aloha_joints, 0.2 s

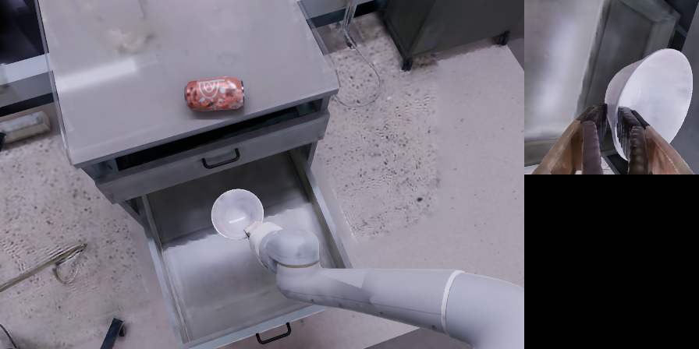R joints -15 12 53 122 -51 26 -30, 480 -66 -180, 52 17 -83, 80 23 55, 7. Camera 244 3 829, 34 -14 -93, -38 -93 0
[-0.266, 0.216, 0.927, 2.129, -0.889, 0.453, -0.520, 0.04]

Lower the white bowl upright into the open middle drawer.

[-0.301, 0.396, 0.988, 2.162, -1.271, 0.484, -0.214, 0.00]
